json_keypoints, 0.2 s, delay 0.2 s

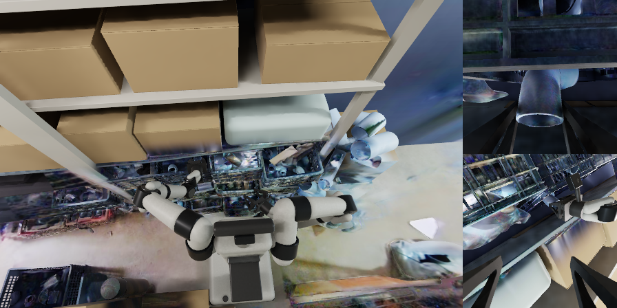R 250 -72 1024, 77 63 -15, -52 74 43, 78. L 489 197 1003, 91 1 -41, -1 100 -1, 47. Camera -139 35 2209, 47 -2 -88, -8 -100 -2
{"right": {"points": [158.5, -147.4, 1041.6, 275.8, -108.3, 1002.9, 225.1, -36.4, 1045.1]}, "left": {"points": [379.4, 196.2, 1052.1, 488.3, 230.2, 1002.2, 489.1, 163.7, 1002.9]}}

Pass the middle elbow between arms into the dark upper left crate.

{"right": {"points": [158.6, -147.4, 1041.7, 276.0, -108.4, 1003.1, 225.1, -36.1, 1045.4]}, "left": {"points": [379.0, 197.2, 1053.0, 488.1, 212.8, 1003.3, 488.5, 183.8, 1003.6]}}
